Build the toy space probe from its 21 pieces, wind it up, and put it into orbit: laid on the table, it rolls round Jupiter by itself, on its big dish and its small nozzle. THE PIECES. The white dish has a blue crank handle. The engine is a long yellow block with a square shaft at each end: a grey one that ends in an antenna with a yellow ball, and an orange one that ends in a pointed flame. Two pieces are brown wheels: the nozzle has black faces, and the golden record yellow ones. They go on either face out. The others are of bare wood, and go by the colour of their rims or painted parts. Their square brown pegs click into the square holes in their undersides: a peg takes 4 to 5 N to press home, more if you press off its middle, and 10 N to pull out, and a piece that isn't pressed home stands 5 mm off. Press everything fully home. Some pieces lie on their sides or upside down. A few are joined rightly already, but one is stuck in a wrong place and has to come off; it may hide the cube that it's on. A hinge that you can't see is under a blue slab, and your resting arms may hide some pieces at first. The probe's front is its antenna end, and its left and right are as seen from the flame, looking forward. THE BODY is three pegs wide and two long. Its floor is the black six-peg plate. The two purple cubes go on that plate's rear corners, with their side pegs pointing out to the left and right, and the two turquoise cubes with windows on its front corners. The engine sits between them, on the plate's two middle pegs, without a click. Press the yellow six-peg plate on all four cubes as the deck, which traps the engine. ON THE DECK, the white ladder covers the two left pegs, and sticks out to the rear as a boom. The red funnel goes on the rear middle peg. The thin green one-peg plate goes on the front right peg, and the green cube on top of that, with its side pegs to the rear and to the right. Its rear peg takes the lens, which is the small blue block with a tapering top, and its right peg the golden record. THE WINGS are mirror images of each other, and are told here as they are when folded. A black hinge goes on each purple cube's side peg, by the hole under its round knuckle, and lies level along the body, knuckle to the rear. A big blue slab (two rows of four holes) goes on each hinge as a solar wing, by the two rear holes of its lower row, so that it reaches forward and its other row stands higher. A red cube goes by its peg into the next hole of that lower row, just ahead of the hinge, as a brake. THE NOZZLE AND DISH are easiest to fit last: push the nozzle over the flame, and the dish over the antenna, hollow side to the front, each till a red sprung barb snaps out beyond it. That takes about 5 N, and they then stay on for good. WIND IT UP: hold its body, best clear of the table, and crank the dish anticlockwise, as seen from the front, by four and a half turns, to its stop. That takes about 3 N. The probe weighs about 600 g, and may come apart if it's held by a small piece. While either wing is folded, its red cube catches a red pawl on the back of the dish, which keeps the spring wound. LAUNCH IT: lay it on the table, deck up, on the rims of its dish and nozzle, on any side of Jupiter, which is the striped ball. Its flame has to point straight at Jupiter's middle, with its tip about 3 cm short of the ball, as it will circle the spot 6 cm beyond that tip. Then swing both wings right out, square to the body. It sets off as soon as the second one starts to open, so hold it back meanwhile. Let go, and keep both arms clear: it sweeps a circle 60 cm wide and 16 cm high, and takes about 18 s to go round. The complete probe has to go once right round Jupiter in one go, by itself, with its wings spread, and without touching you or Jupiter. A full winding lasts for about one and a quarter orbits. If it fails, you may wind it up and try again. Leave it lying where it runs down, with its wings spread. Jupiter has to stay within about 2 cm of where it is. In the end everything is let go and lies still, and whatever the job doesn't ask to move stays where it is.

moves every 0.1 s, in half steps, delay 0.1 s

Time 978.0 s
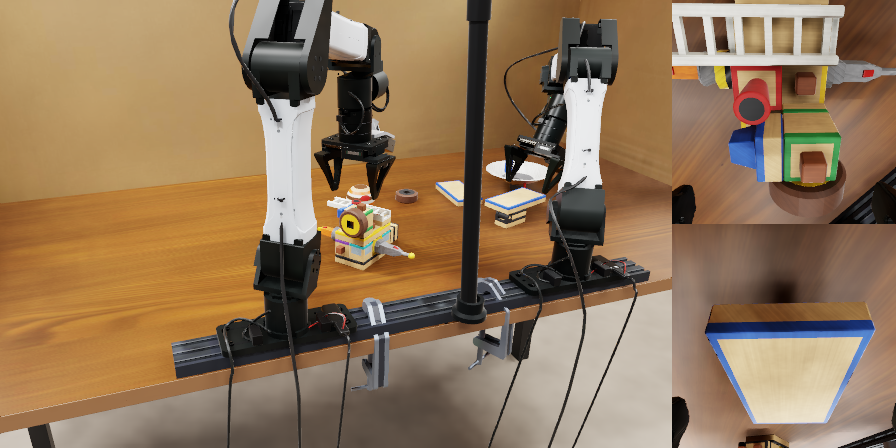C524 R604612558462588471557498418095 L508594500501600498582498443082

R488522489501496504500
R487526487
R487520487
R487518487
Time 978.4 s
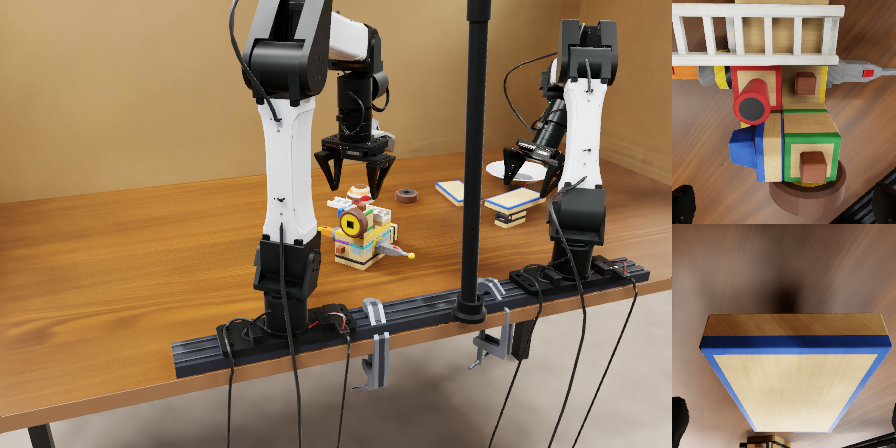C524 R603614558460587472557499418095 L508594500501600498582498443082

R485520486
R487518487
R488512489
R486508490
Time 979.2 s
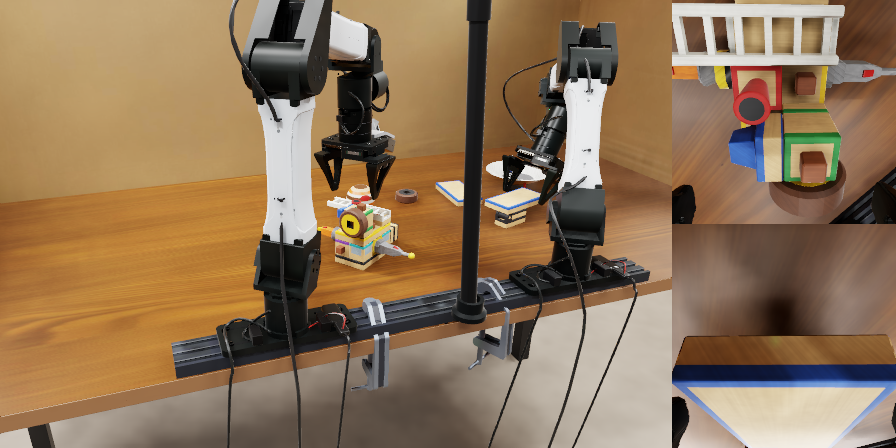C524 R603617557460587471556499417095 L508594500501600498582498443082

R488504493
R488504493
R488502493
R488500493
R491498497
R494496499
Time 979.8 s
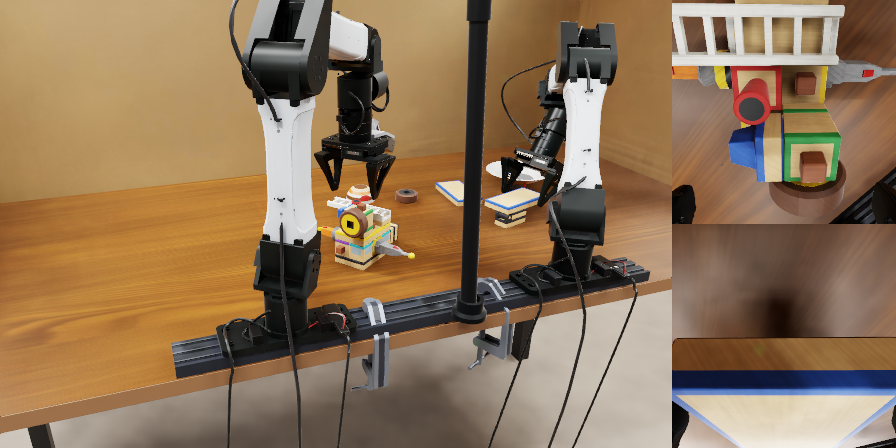C524 R602618556460587470557499418095 L508594500501600498582498443082

R496496501
R496496501
R496496501
R496496501
R496496501
R497496499
R497496499
R499494498
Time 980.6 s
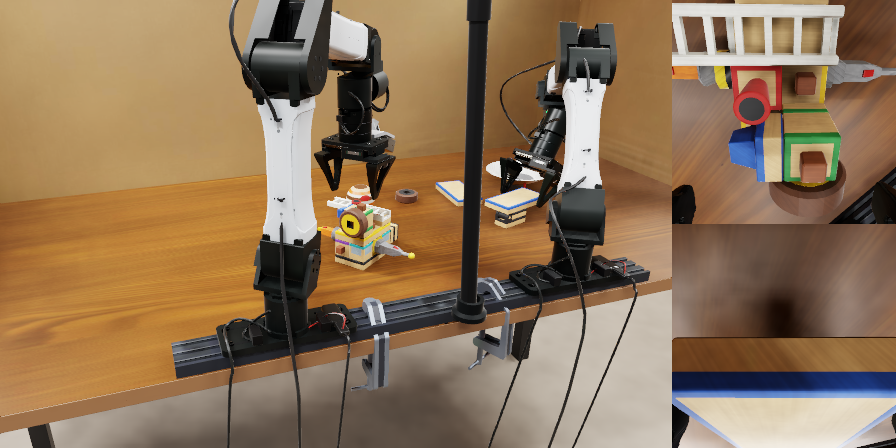C524 R601619556460587470557499418095 L508594500501600498582498443082

R500494500
R498494501
R498494501
R498494501
R501494502
R498490501504496499500
R497486502504496499500
R497486502504496499500
R499486503504496499500
R501486502
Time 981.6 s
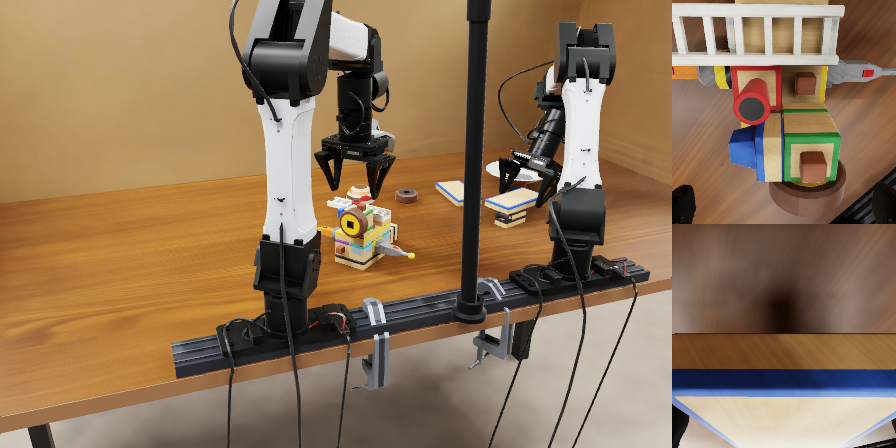C524 R601619555460586470558499419095 L508594500501600498582498443082

R502486503
R502486503
R502486503
R502486503
R502486503
R502486503
R502488503
R502494503
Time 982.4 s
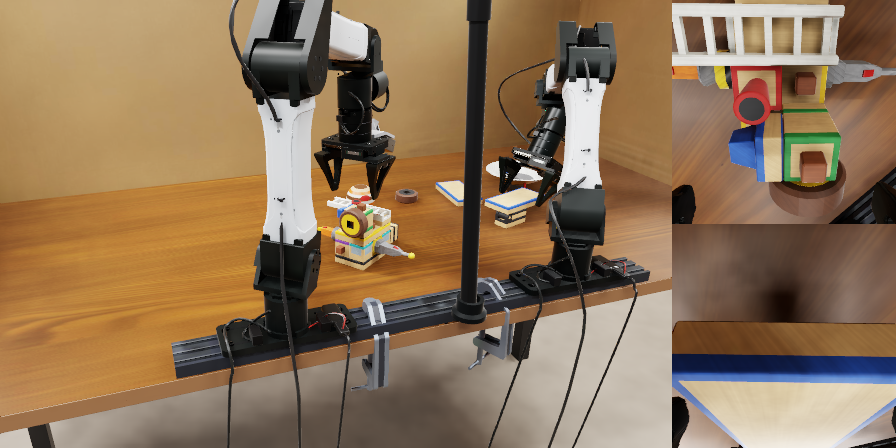C524 R601618555460587470559499419095 L508594500501600498582498443083

R502498503
R502498503
R502498503
R502498503
R502498503
R502498503
R502498503
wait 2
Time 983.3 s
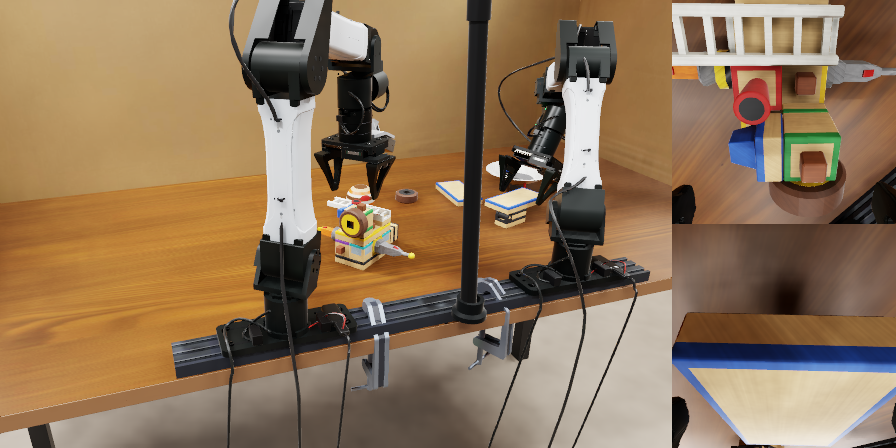C524 R601617556460587471559500419095 L508594500501600498582498443083

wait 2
R502504499
R503508498499502498500
R503506498
R503506498
R503506498
R503506498
R503506498
R503506498
R503506498
R502506496
R501506497
R501506494
R501506494
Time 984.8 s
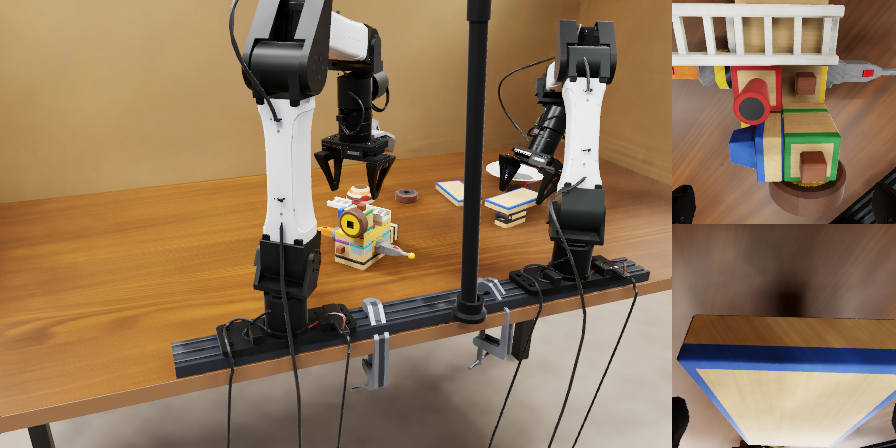C524 R601617556460587471559501419095 L508594500501600498582498443083

R501504494
R501504494
R501504494497502499460 L506498505501498497513
R501504494497502499460 L510496510501496494513
R501504494497502499460 L526492524502492489507
R499504496497502499460 L542488534502488482500
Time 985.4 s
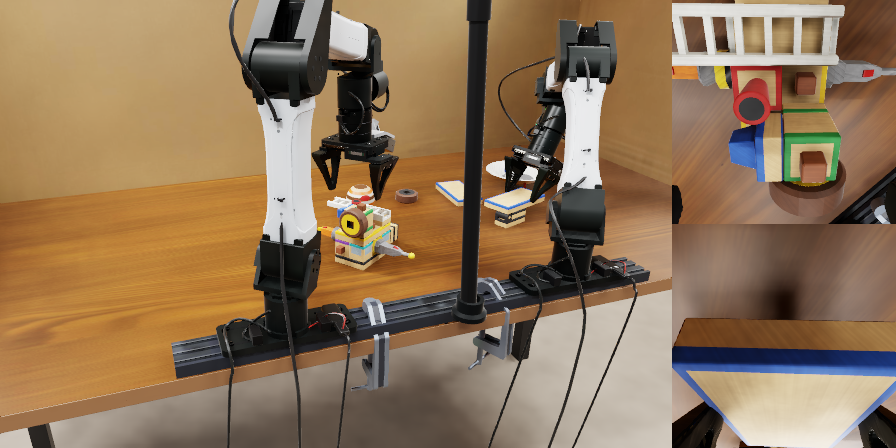C524 R601617556461587472559501420064 L508594500501600498582498443094

R499504496497502499460 L561486548501482473500
R499504496497502499460 L573492554496478469500
R499504496 L566496547495480472500
R499504496 L570500547493478468500
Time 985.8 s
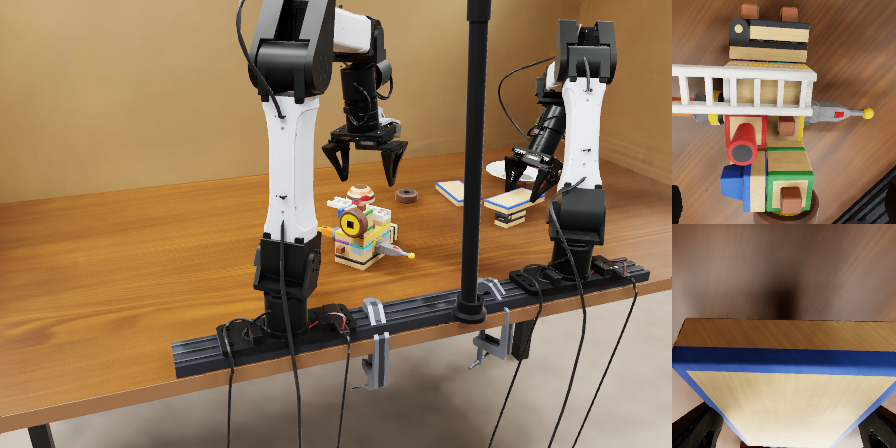C524 R601617556461587472559500419064 L515591507512599501585490448094

R499504496 L577500549491478465500
R499504496 L573500547490480468500
R499500496 L578502546486480466500
R499498496 L583502550485478464500
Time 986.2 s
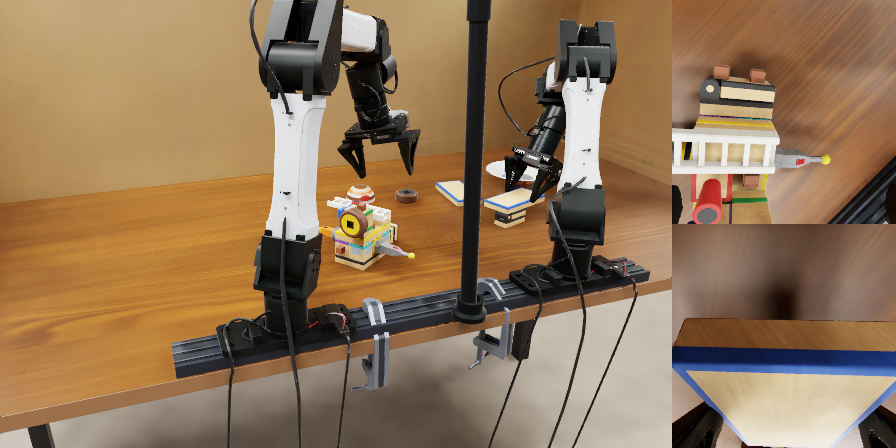C524 R601617556461587472559500419064 L524590514526597501587477457094

R499496496 L575502546486480466500
R504484495 L577506542482482466500
R505472494499498498490 L584504545480482463500
R507468496 L574506541482484466500
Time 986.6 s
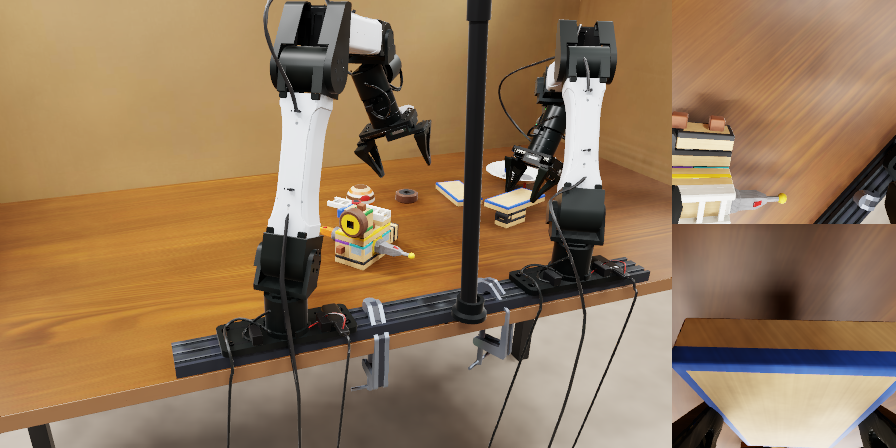C524 R601617555461587470559499419064 L534590522540591499586462467094

R519450499506496491490 L576508538479484466500
R530432501510494486490 L583506540477484462500
R531436506513494487490 L572506535480488467500
R543434507515492483490 L570512528476488468500
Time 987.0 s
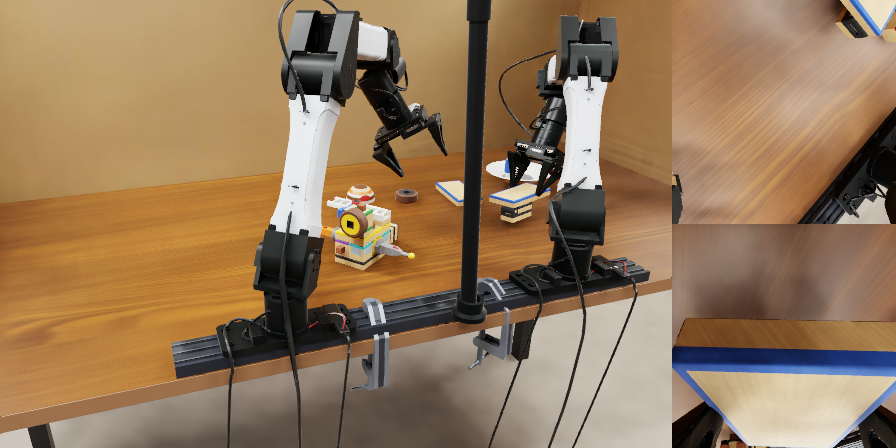C524 R603611553465588468560495420064 L544590529554584498581447477094

R557432498513490477490 L573510530475490466500
R558436497513490477490 L571510529476492468500
R567432498517488472490 L570514525472492466500
R573430497519486468490 L572516524469492465500
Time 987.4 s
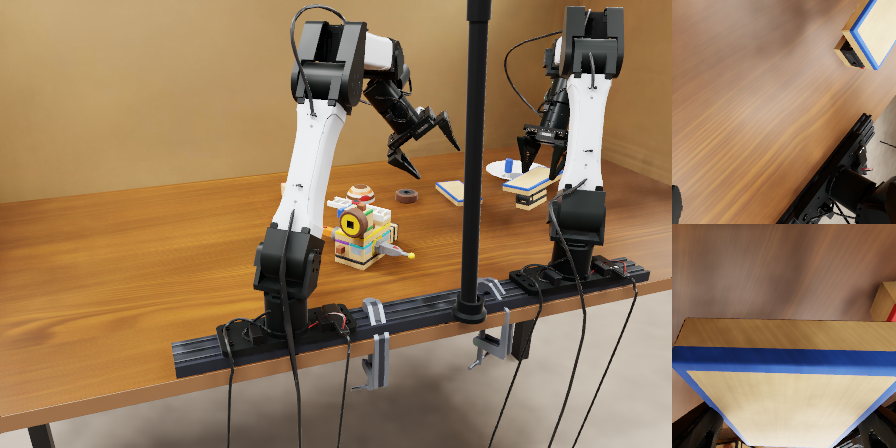C524 R609603551475592471562492422064 L552592534566575494574434487094

R570436496517488469490 L568514522471494469500
R573432497518488466490 L566518518469496468500
R574430495519486463490 L567520520468496466500
R565438497515488468490 L559518516470498470500
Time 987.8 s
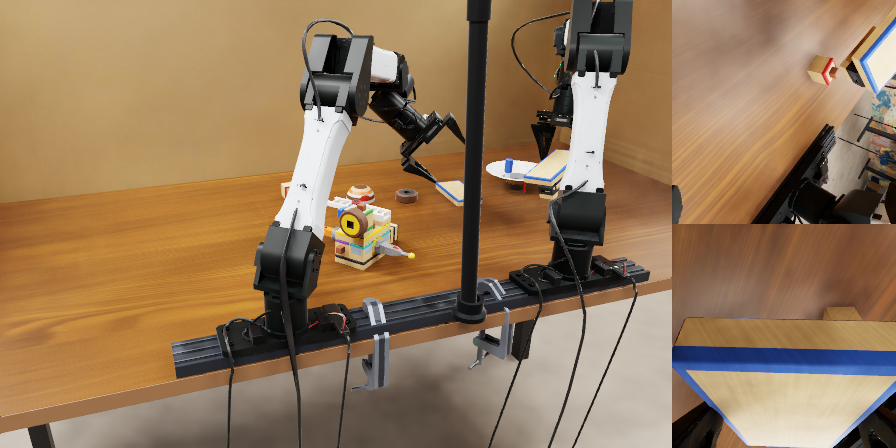C524 R618594550491597478564489424064 L560594539576564490565424498094

R568432493515488465490 L556524511465500470500
R571426490516488463490 L556526511464500469500
R565430489514490467490 L552526508468500471500
R566424487514490464490 L544532501465502473500
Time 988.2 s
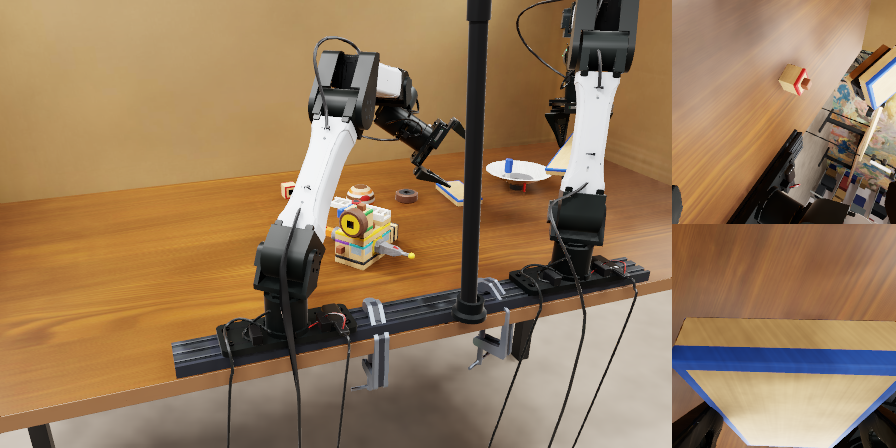C524 R626586549507599485565484426064 L567597543584552484554416509094

R568422483512490461490 L543534500463502474500
R563426482510490464490 L539532500467504476500
R565418478510490462490 L533534495469504480500
R564414473507490461490 L529532493472504480500
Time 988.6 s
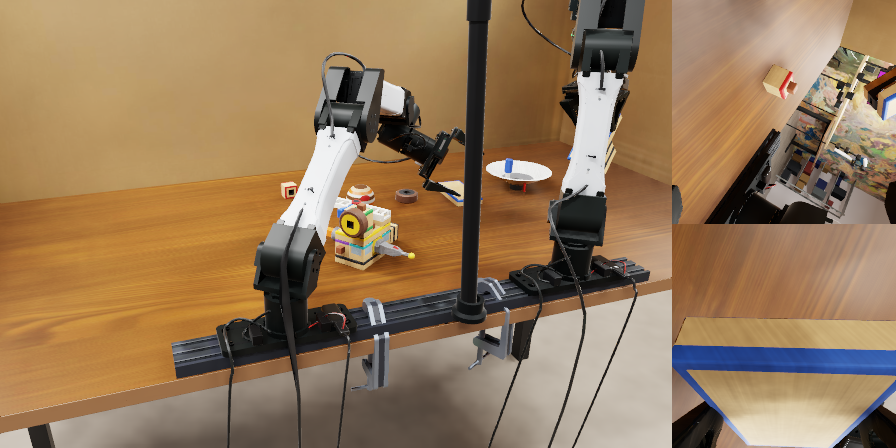C524 R633578547522597491565479427064 L571601545588542479546414520094

R560418471506490462490 L526528492476504482500
R558414465504490459490 L522528490477506487500
R558412461502490457490 L519528489479506490500
R553414461501490458490 L517524489484506491500
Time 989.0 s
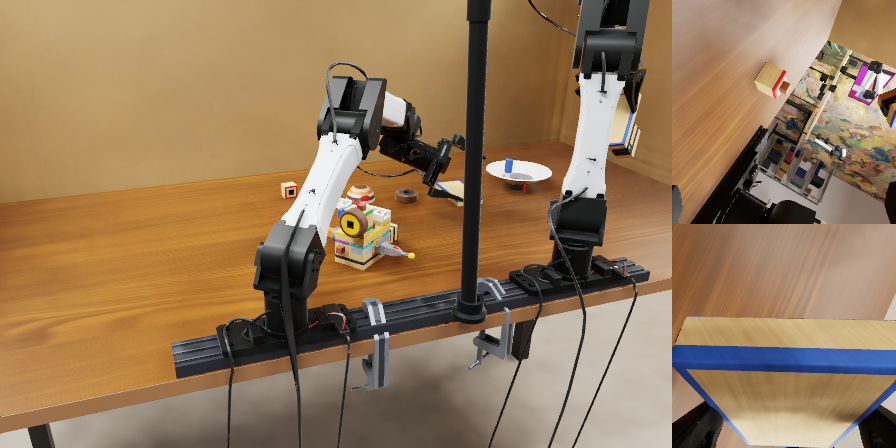C524 R641567542540592497564470429064 L573605545591534476540413528094

R552412455498490458490 L514516488487504492500
R548414453495490460490 L512514489488504493500
R545420455494492463490 L512516489489504495500
R537434465494494470490 L512516489492504496500
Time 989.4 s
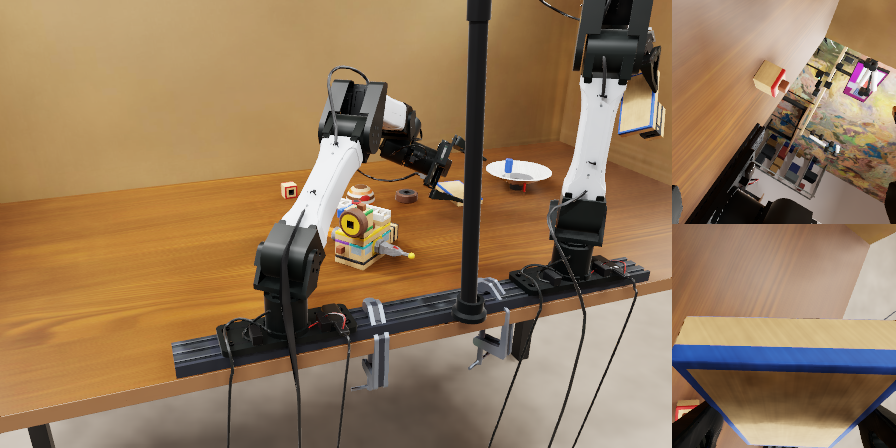C524 R646557536555584499561459432064 L574605545591532474539413530094

R531444467492494474490 L512518489492504496500
R526450470491494477490 L512518489491504497500
R524452471491496477490 L512518489491504497500
R522454473493496478490 L510516490492504496500
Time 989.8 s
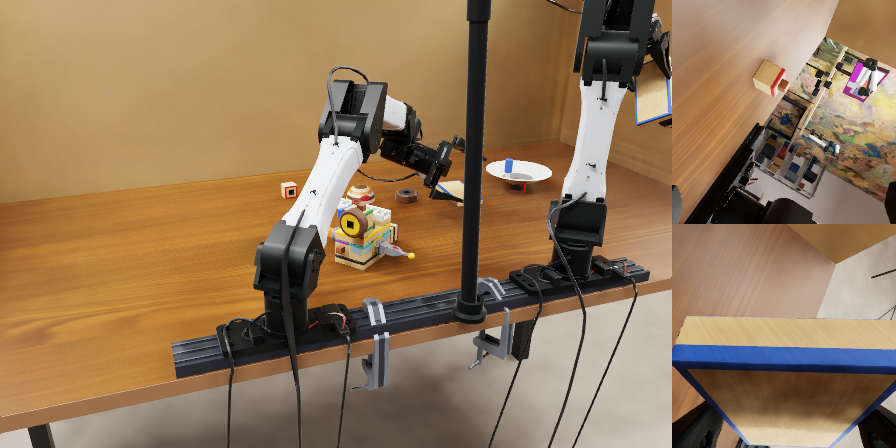C524 R649551532563578500559452435064 L574605545591532474539413530094

R519460475492498481490 L510516490492504496500
R519462478493498483490 L510518490492504496500
R517464479494498485490 L510518490492504496500
R517464479494498485490 L510518490492504496500
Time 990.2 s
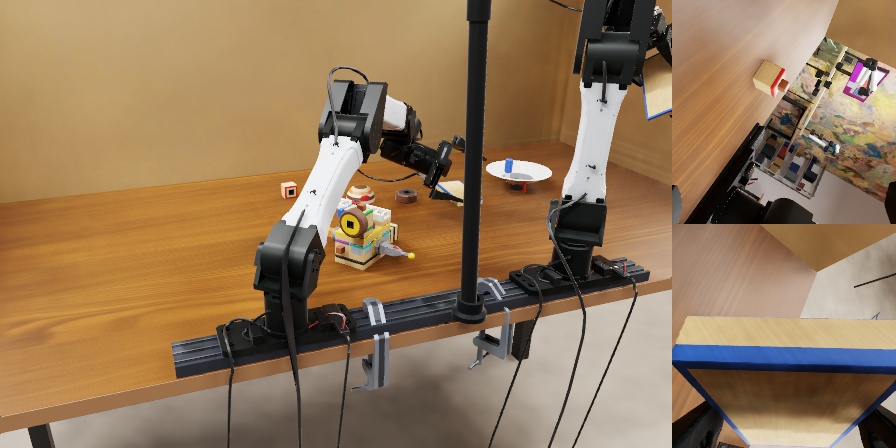C524 R650548530568574499557447438064 L574605545591532474539413530094

R515466480495498486490 L510518490492504496500
R515472483497500488490 L510518490492504496500
R514476488496500491490 L509516492492504496500
R513480491497502492490 L508508494495502496500
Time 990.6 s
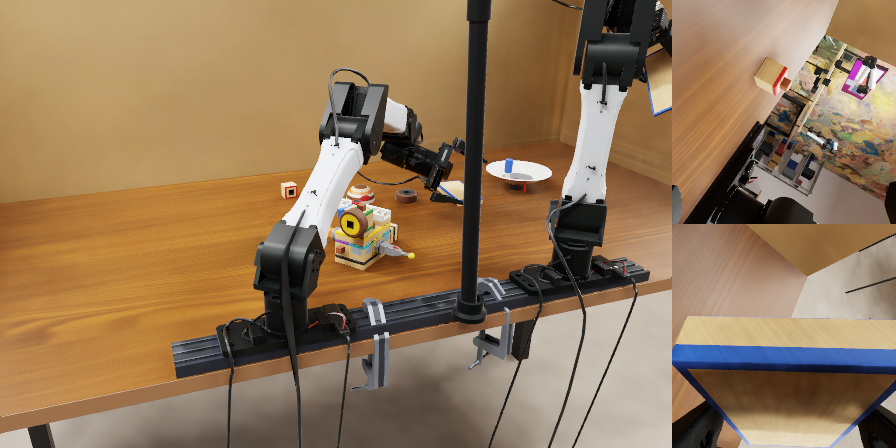C524 R651545528570571499557444439064 L574607544591531473538413531094

R513482491497502492490 L503500498
R512482492497502492490 L502496499
R512482492497502492490
R512482492497502492490
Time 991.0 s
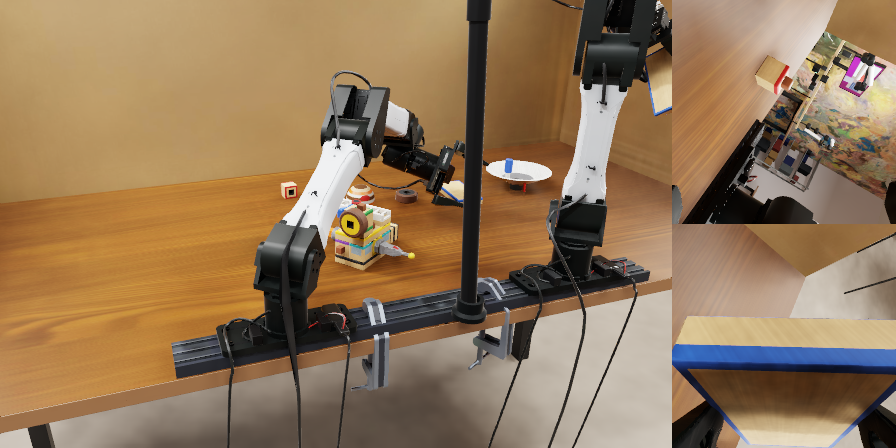C524 R651545528570571499556444440064 L575607544591529472538413532094

R512482492497502492490
R512482492498502494490
R510484493498502494490
R510484493498502494490
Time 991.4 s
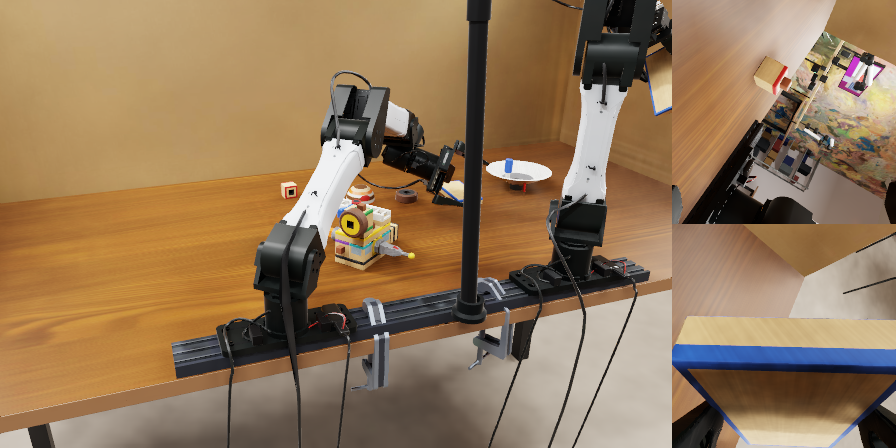C524 R651545528571571499556443440064 L575607544592529472537413532094

R510482493498502494490
R510482493498500494490
R510484493498500494490 L500494500
R510484493498502494490 L500494500
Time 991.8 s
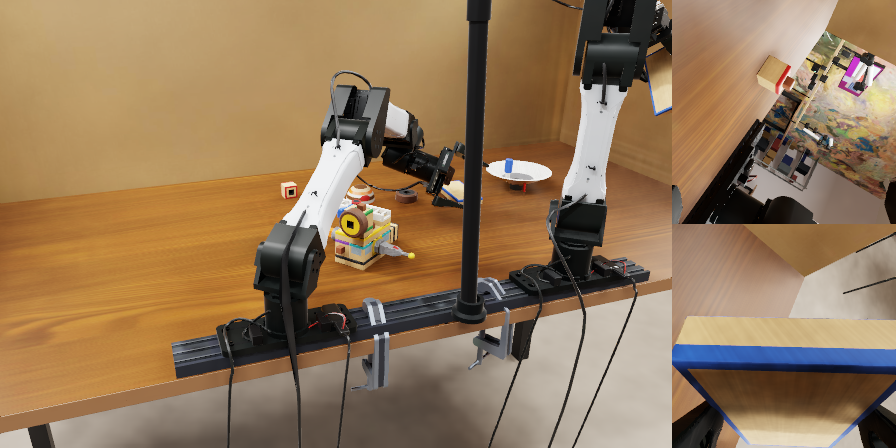C524 R651545528571571499556443440064 L575608544591529472538413533094

R510484493498502494490 L500494500
R515464473489496483490 L500494500
R519444453479490473490 L500494500
R517438443469484468490 L500494500
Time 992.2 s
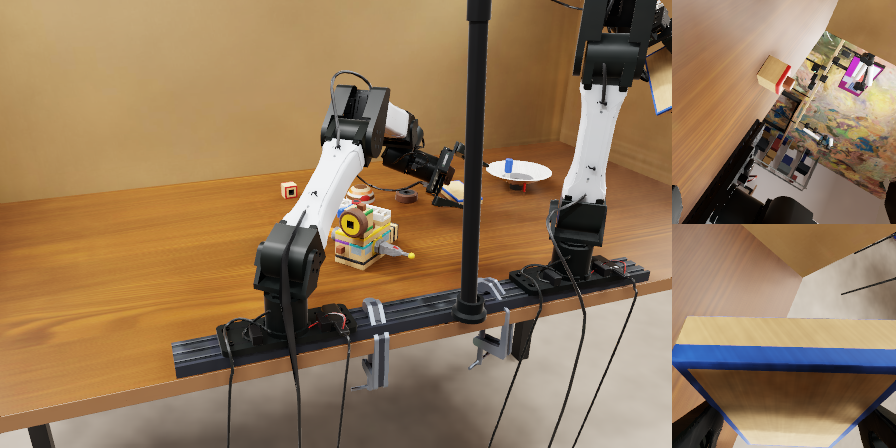C524 R651544527572569499556441441064 L575608544591529472538413533094

R516444441461482468490 L500494500
R511468456452478475490 L498494501
R509486470448476480490 L498494501
R503502486445474487490 L500494500
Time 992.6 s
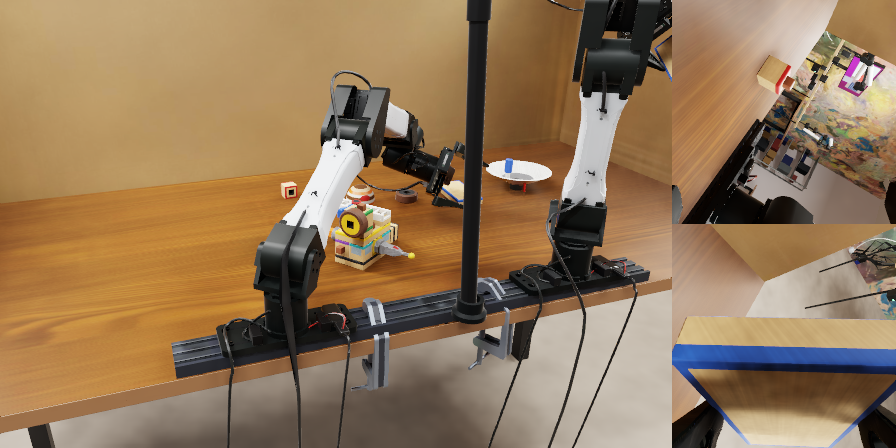C524 R652538519580560497553428456064 L575608544591529472538413533094

R498510497447472493490 L500494500
R493520507450470498490 L500494500
R491528511450470500490 L501494502
R486538519451470507490 L501494502
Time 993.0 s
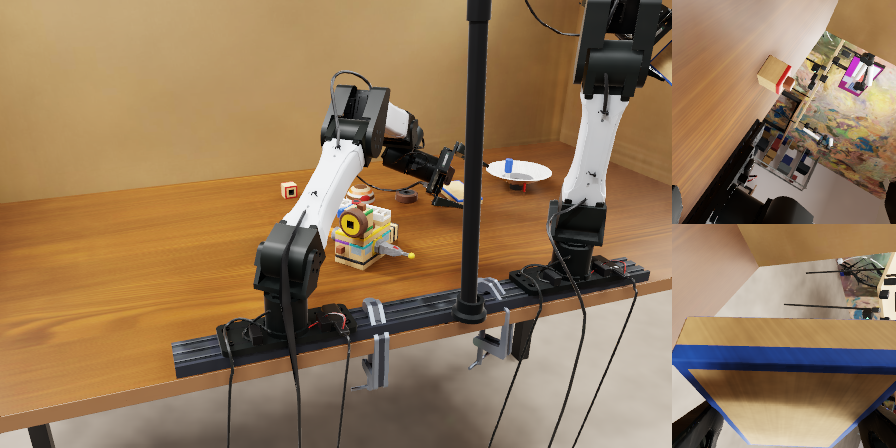C524 R651542519581559494557420482063 L575608544591529472538413533094

R484546523453470510490 L499494503
R480558528454470517490 L499494503
R474572532452470523490 L501494502
R468580534455472526490 L501494502
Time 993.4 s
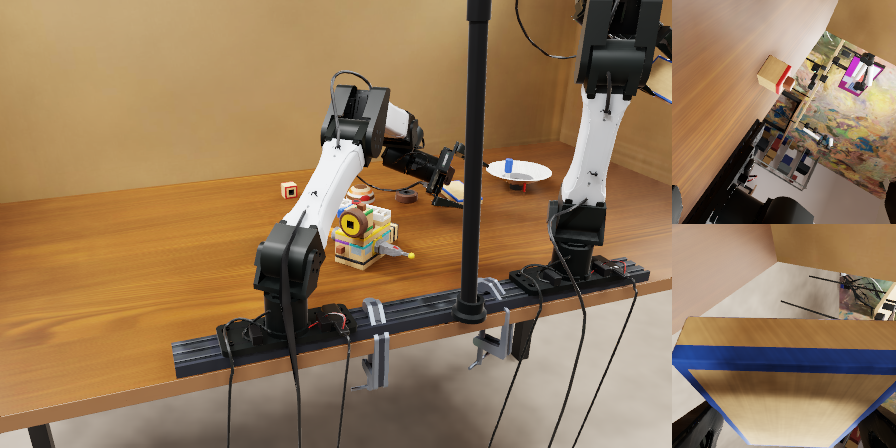C524 R648549521578562493562422507063 L575608544591529472538413533094

R464584532455472530490 L501494502
R460584527458474531490 L499494503
R455586523459476533490 L499494503
R465562516469482526490 L501494502
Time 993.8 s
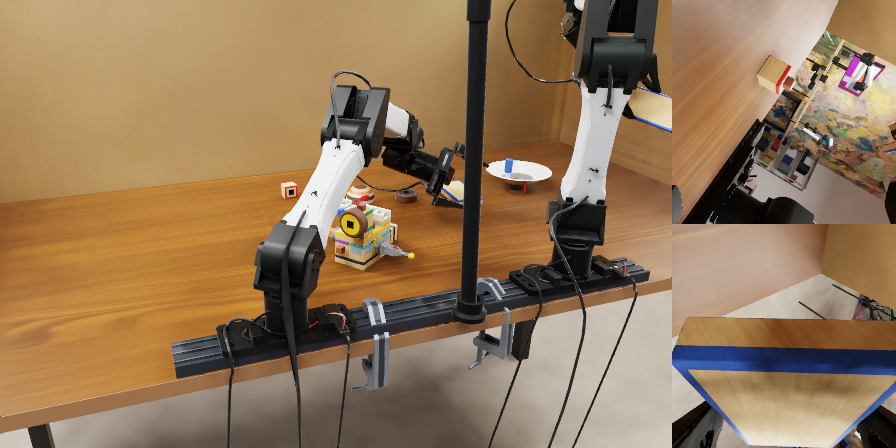C524 R643562526570571489570435529063 L575608544591529472538413533094

R463564513469484526490 L501494502
R458568509469484529490 L499494503
R464560508471486525490 L499494503
R459564504470488527490 L499494503
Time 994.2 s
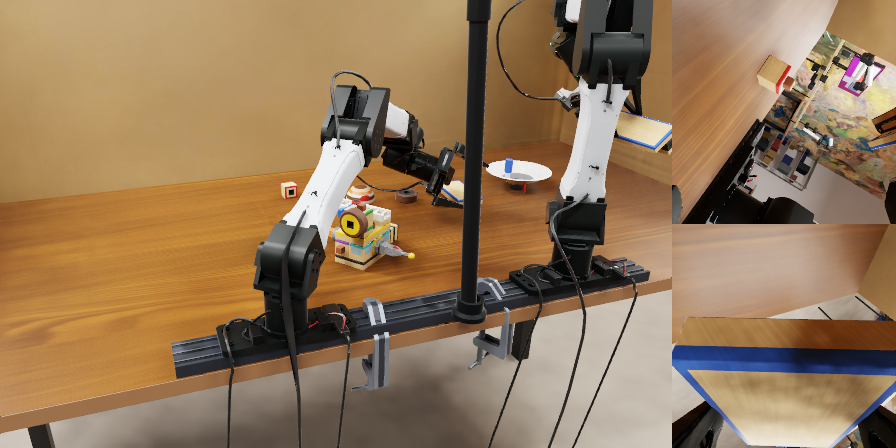C524 R637572527561578484576449542063 L575608544591529472538413533094

R452568501468488531490 L499494503
R457558500472488526490 L499494503
R452562501471490529490 L501494502
R447566500473490531490 L501494502
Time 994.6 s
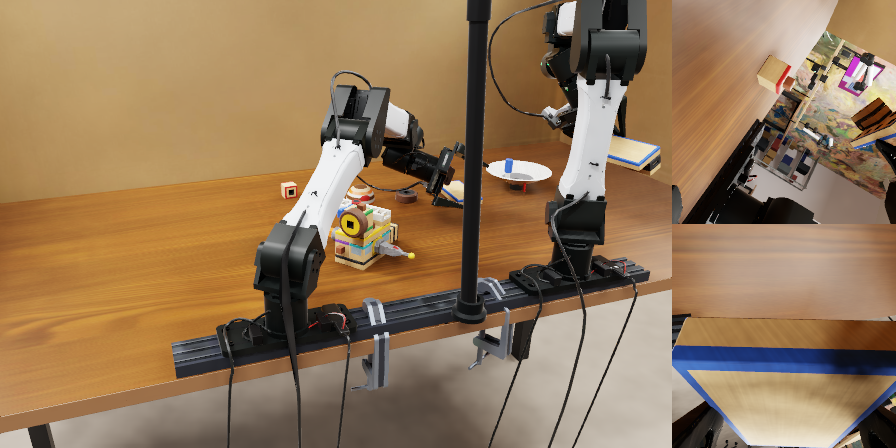C524 R632581527552582476579465550063 L575608544591529472538413533095

R451564499474492530490 L499494503
R447568500475494531490 L499494503
R449564503481494530490 L501494502
R451562502482494527490 L501494502
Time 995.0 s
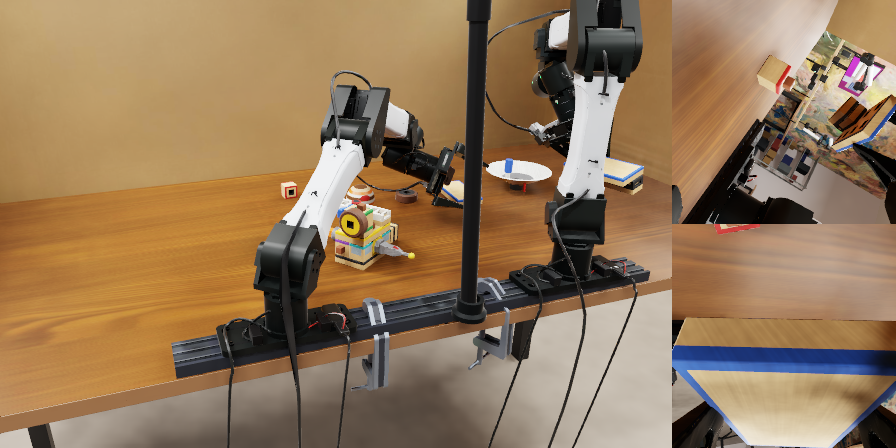C524 R626589526543585469581479554063 L575608544591529472538413533095

R458556502484496523490 L499494503
R465548502486496519490 L499494503
R471542503488496518490 L501494502
R474534501488496515490 L501494502
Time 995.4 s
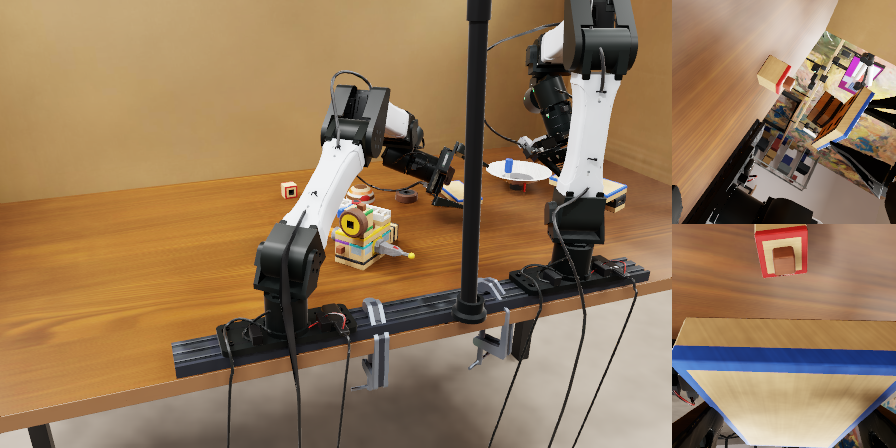C524 R620598527534587465583490555063 L575608544591529472538413533095

R479530502490496514490 L499494503
R484522501491496511490 L499494503
R486520500491496508490 L499494503
R487522502493496507490 L501494502
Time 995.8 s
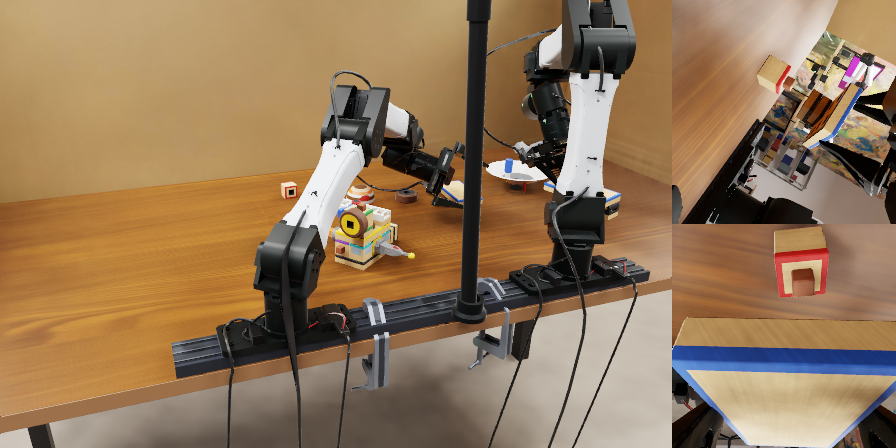C524 R618601527530588463583494555063 L575608544591529472538413533095

R487526502493496507490 L501494502
R488524501493496507490 L501494502
R489520498492496506490 L499494503
R490516500492494506490 L501494502
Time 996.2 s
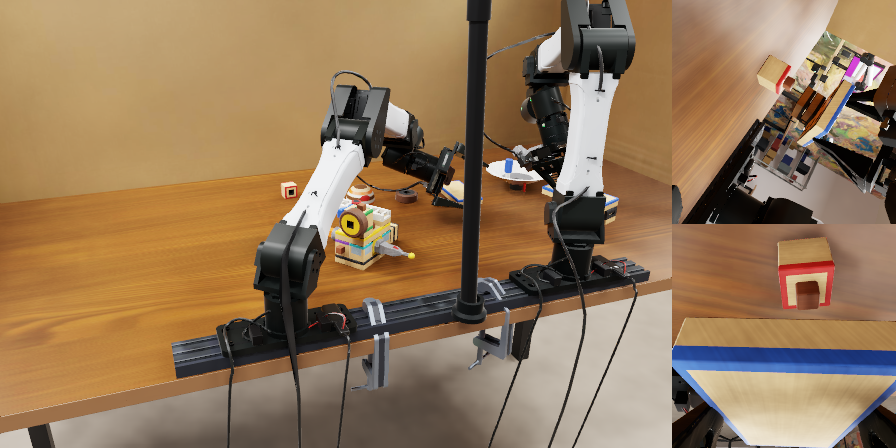C524 R618603527529588463583495555063 L575608544591529472538413533095

R491514501492496506490 L501494502
R491512501492496506490 L499494503
R491512501492496506490 L499494503
R491510501493496504490 L499494503
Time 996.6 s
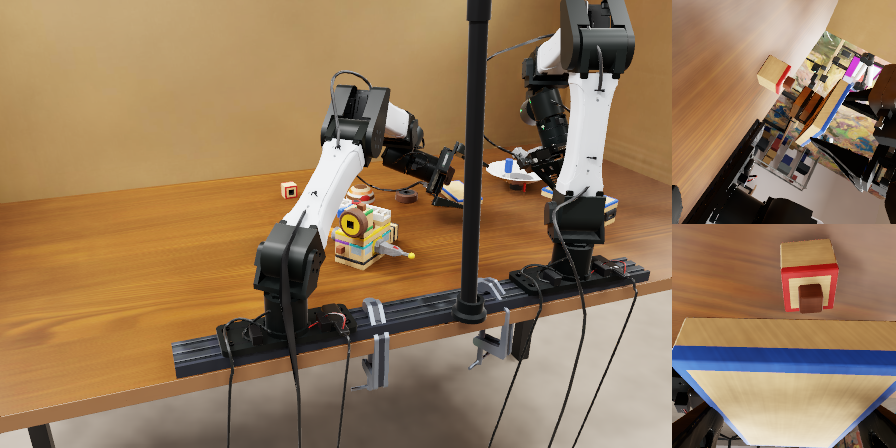C524 R617604527529588463583496555063 L575608544591529472538413533095

R491510501495496506490 L501494502
R491510501495496506490 L501494502
R493510500493496504490 L499494503
R493508500493496504490 L501494502
R493508500493496504490 L501494502
R491508501495496506490 L499494503
R491508501495496506490 L501494502
R491508501493496504490 L499494503
R493508500493496504490 L499494503
R493508500495494506490 L501494502
R494510499497490507490 L501494502
R494512499497488507490 L499494503
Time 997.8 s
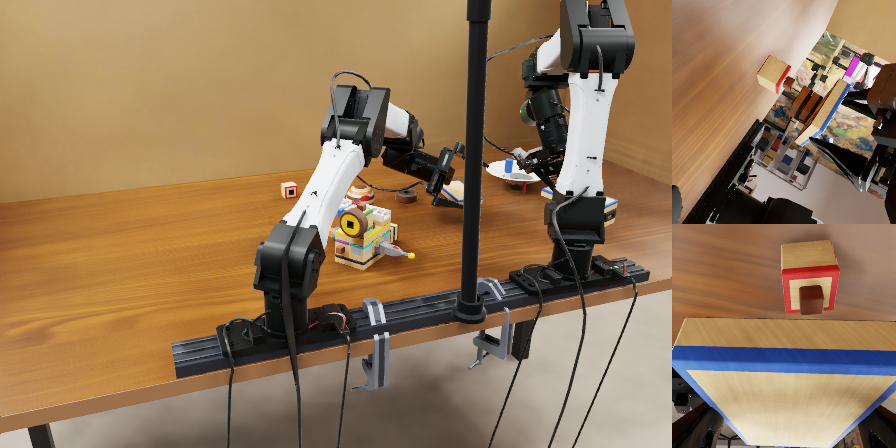C524 R617604527529588463583496556063 L575608544591529472538413533095

R496512498500484507490 L499494503
R497512499501486504490 L499494503
R496512501501488504490 L501494502
R497516502498492504490 L499494503
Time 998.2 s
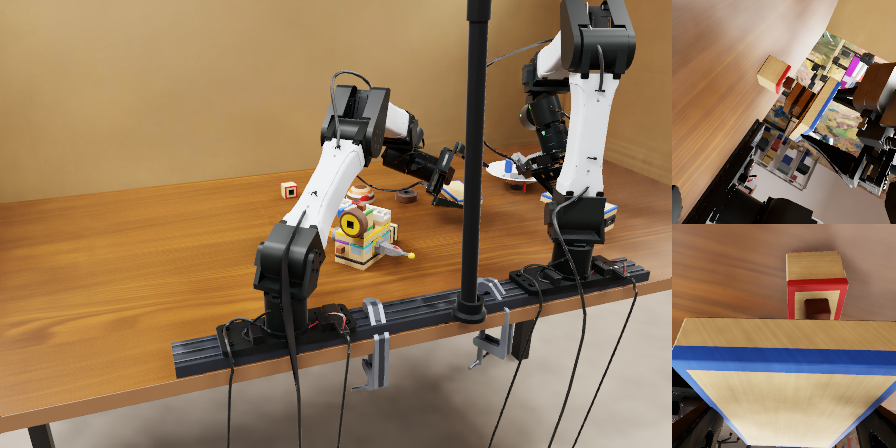C524 R617607526530589465581496559063 L575608544591529472538413533095

R495518503497494502490 L499494503
R497512502497494502490 L499494503
R495514503494494502490 L501494502
R495518503492494503490 L501494502
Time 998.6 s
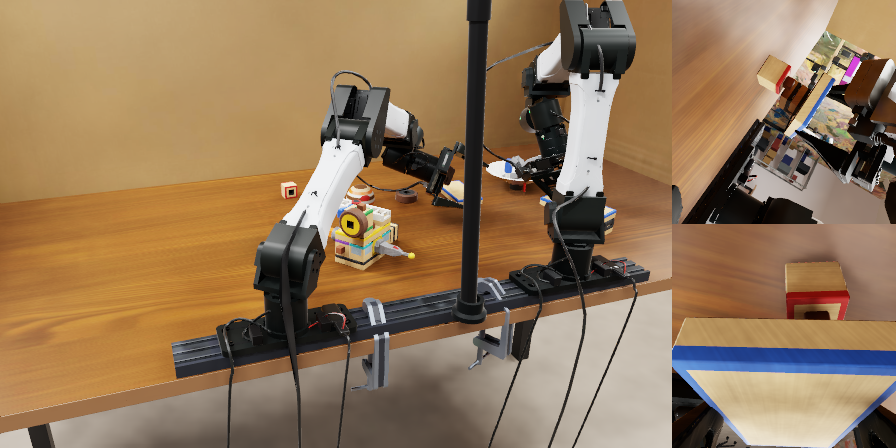C524 R617609527530589466580496560063 L575608544591529472538413533095

R495520503492494503490 L501494502
R494522502489496502490 L499494503
R492522503488496503490 L499494503
R493520504491496504490 L499494503
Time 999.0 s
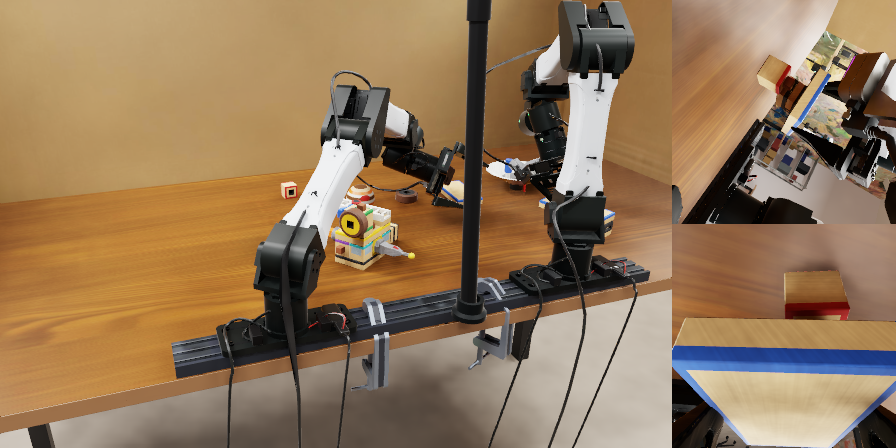C524 R617611527530589465580497560063 L575608544591529472538413533095

R493516504492496503490 L501494502
R493510504495496503490 L499494503
R492510503494496502490 L499494503
R495508503495496503490 L501494502
